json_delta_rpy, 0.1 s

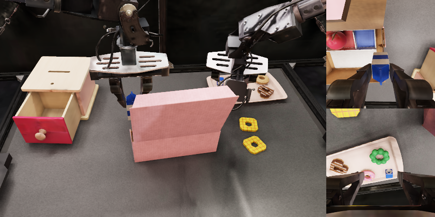R 278 -186 68, 42 -11 -90, 26 96 0, 62. L 123 87 143, 10 2 -99, -4 100 1, 28. Camera -314 55 530, 73 -6 -69, -8 -100 0

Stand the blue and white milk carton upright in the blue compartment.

{"right": {"grip": 1.00}, "left": {"position": {"x": -1.2, "y": -7.5, "z": -7.0}, "rotation": {"roll": -0.1, "pitch": -0.1, "yaw": 0.6}, "grip": 0.00}}
